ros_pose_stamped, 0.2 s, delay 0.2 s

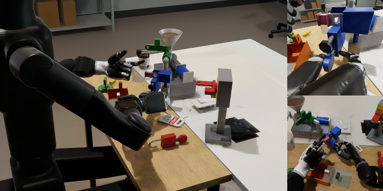R 470 18 81, 38 89 -26, 91 -41 -6, 17, tips 14 90 168, 13 126 187, 6 91 124, -9 97 116, -31 110 118. L 410 70 223, 38 -66 65, 84 -5 -54, 74, tips -14 79 165, -14 167 169, -3 111 116, 11 112 111, 34 113 109. Camera -107 -1126 768, 37 79 -48, 91 -42 0
right_pose: {position: {x: 0.4699, y: 0.0183, z: 0.0811}, orientation: {x: -0.676, y: -0.416, z: -0.496, w: 0.353}}
right_gripper: {position: 0.0170}
right_thumb: {thumb_x: 0.0144, thumb_y: 0.0905, thumb_z: 0.1682}
right_index: {index_x: 0.0135, index_y: 0.1258, index_z: 0.1875}
right_middle: {middle_x: 0.0062, middle_y: 0.0914, middle_z: 0.1239}
right_ring: {ring_x: -0.0085, ring_y: 0.0968, ring_z: 0.1162}
right_little: {little_x: -0.0305, little_y: 0.1104, little_z: 0.1183}
left_pose: {position: {x: 0.4101, y: 0.0702, z: 0.2228}, orientation: {x: 0.054, y: 0.414, z: -0.722, w: 0.551}}
left_gripper: {position: 0.0737}
left_thumb: {thumb_x: -0.0141, thumb_y: 0.0788, thumb_z: 0.1645}
left_index: {index_x: -0.0138, index_y: 0.1674, index_z: 0.1692}
left_middle: {middle_x: -0.0033, middle_y: 0.1105, middle_z: 0.1158}
left_ring: {ring_x: 0.0109, ring_y: 0.1120, ring_z: 0.1109}
left_little: {little_x: 0.0345, little_y: 0.1135, little_z: 0.1093}

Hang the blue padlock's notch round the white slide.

right_pose: {position: {x: 0.4703, y: 0.0207, z: 0.0981}, orientation: {x: -0.674, y: -0.415, z: -0.500, w: 0.351}}
right_gripper: {position: 0.0000}
right_thumb: {thumb_x: 0.0144, thumb_y: 0.0902, thumb_z: 0.1683}
right_index: {index_x: 0.0135, index_y: 0.1259, index_z: 0.1875}
left_gripper: {position: 0.0779}
left_thumb: {thumb_x: -0.0141, thumb_y: 0.0790, thumb_z: 0.1646}
left_index: {index_x: -0.0138, index_y: 0.1671, index_z: 0.1692}
